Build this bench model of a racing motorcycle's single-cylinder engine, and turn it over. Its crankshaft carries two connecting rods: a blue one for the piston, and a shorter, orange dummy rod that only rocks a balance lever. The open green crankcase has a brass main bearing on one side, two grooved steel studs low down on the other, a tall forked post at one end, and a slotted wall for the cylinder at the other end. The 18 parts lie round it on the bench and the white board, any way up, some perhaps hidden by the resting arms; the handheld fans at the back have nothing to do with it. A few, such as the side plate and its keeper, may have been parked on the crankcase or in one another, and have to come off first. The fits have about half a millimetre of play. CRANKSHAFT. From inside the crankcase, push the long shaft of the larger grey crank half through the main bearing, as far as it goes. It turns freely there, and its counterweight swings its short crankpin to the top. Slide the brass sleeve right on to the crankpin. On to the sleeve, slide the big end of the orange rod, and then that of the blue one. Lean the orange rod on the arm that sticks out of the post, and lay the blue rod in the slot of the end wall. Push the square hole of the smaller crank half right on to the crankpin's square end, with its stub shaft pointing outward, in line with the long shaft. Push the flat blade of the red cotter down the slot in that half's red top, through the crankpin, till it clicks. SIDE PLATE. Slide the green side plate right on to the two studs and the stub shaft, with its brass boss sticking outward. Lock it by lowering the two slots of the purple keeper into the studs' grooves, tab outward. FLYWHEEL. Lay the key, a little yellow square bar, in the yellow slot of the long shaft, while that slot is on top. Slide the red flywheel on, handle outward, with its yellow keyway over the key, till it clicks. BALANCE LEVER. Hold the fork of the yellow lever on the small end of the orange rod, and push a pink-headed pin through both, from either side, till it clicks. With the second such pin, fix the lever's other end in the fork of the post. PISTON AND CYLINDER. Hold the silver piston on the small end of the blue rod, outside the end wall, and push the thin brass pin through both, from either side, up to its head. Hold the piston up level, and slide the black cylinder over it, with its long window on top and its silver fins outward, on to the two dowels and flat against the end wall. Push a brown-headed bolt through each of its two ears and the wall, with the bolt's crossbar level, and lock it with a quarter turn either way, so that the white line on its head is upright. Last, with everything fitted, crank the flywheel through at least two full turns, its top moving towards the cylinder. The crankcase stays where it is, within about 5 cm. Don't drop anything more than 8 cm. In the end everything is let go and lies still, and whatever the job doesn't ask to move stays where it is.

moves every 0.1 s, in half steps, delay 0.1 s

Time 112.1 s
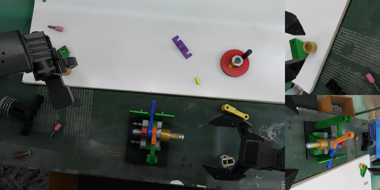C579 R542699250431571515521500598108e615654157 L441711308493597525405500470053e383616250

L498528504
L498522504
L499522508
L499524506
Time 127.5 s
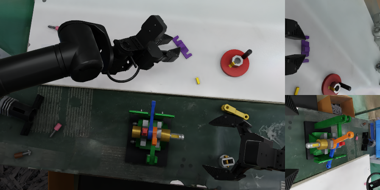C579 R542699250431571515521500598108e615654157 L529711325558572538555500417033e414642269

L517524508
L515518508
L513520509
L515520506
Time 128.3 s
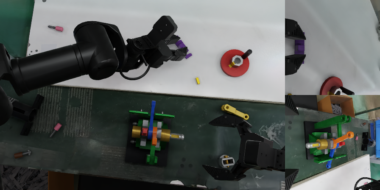C579 R542699250431571515521500598108e615654157 L535719328557573538555500417033e423646271

L508508503
L508508503
L506508503
L504504502500500500466
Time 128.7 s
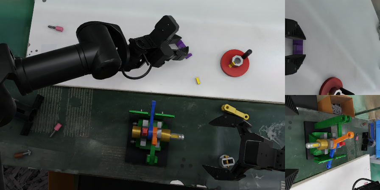C579 R542699250431571515521500598108e615654157 L536721329557573538555500417033e425646271

L504502500500500500466
L502500498500500500476
L502502500500500500487
L502502500500500500487
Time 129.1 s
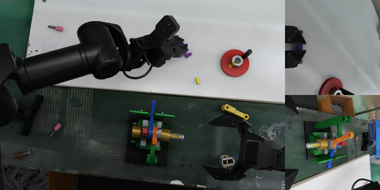C579 R542699250431571515521500598108e615654157 L537721329557573538555500417013e425646271

L500502498500500500487
L500500498
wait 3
L500480500
L500460500
L486434502496494496490
L472424499489488495490
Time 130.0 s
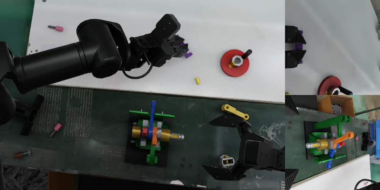C579 R542699250431571515521500598108e615654157 L536717328557573537556499417014e423644272

L453416497481480496490
L449410493477478494490
L443408496477476492490e450488485
L441412494477474492490e452494483
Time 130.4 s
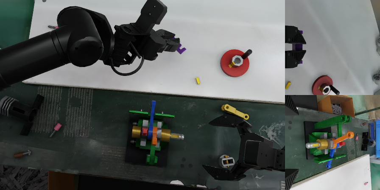C579 R542699250431571515521500598108e615654157 L526701326554577534567485427014e415639271

L444420486475474491490
L446426486477474492490
L448438482477474494490
L449446477477474492490
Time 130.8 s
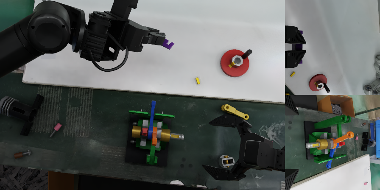C579 R542699250431571515521500598108e615654157 L514687323551581529578470446013e406637267

L451456473475474493490
L453460471475474493490
L456470465475474493490
L456476463475474495490
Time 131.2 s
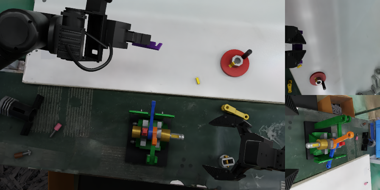C579 R542699250431571515521500598108e615654157 L504679317550583523585457469014e397635262

L457482458475476495490e460508464
L459480460477476492490e460510462
L459486456475474493490
L461490454475474495490
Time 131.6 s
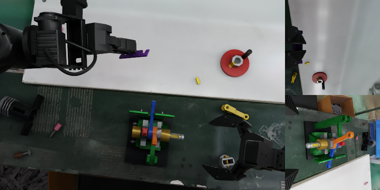C579 R542699250431571515521500598108e615654157 L495675308550585517586450494014e388635254

L461494454475474495490
L461492454475474493490
L463498454475474493490
L467502451475474495490e475532452
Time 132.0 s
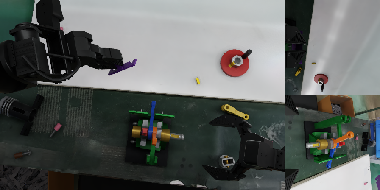C579 R542699250431571515521500598108e615654157 L487674299551585510583448520014e381635245

L469504451473476495490e493584451
L468504449473474491490
L468510449471470489490e507604437
L468516447471470491490e507586435
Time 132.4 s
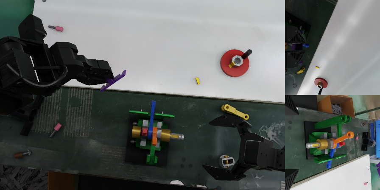C579 R542699250431571515521500598108e615654157 L481675290553585504576451543014e378646236

L475518450473472491490
L477518454473472493490
L481526456473472493490
L487534457473474493490
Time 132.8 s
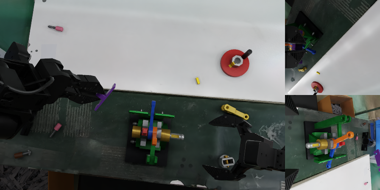C579 R542699250431571515521500598108e615654157 L475680280557582498562458566014e380659224

L492540459473474493490
L495544458473474493490
L504554461475474493490
L510562467477476492490e520538447
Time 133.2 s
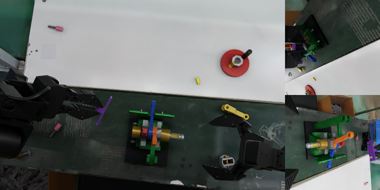C579 R542699250431571515521500598108e615654157 L474688272561579494547470583014e380665213

L509546475483484496490e522534463
L514546476483486496490
L518556478481482496490
L520560478481484496490
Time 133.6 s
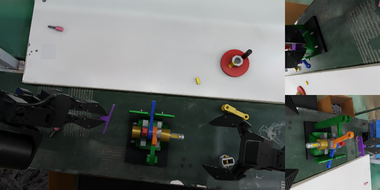C579 R542699250431571515521500598108e615654157 L476699267565576493534480592014e384670206

L520560478481484496490
L518560480481482496490e530532463
L516558480483484496490e534532462
L512540485487490495490
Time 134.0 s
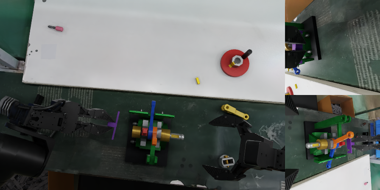C579 R542699250431571515521500598108e615654157 L480710263567573491523491597014e388675200

L515528490492492497490
L521520494494492499490
L523518491494494499490
L520514496
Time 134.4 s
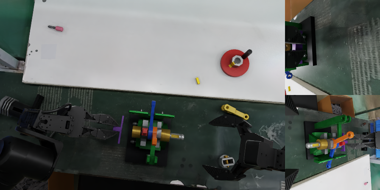C579 R542699250431571515521500598108e615654157 L483716261569572490517497598014e391678197

L514512498498496498490
L510510499
L508508499498496500490
L508508499
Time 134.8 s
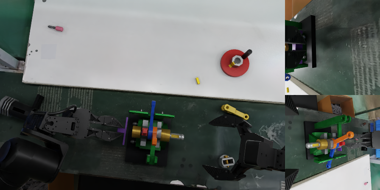C579 R542699250431571515521500598108e615654157 L486718260570571490515498599014e393679197

L510506501498498498490
L510506501
L506506501498496500490
L502502502
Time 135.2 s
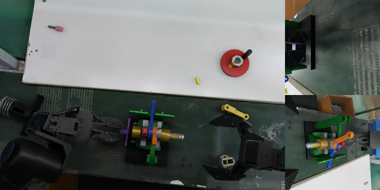C579 R542699250431571515521500598108e615654157 L487720259570571490514500599014e394680197

L502498504
L502498504
L500498504
L500498504
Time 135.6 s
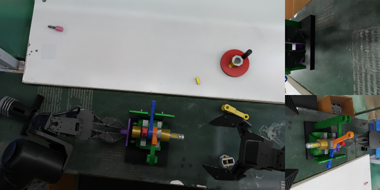C579 R542699250431571515521500598108e615654157 L487720259570571490513501599014e394680197

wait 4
L500498502502502496490
L500498502501502494490
L502502500
L508500499
L510500497
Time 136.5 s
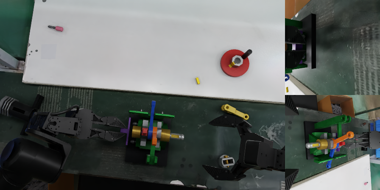C579 R542699250431571515521500598108e615654157 L488720260572569491513500599014e395681196

L512500499e514510498
L514498497e514510500
L511498495
L510498497
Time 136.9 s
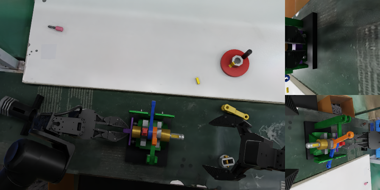C579 R542699250431571515521500598108e615654157 L490720260572569491513499599014e397682196

L512498499
L514498497
L514500497
L514500497
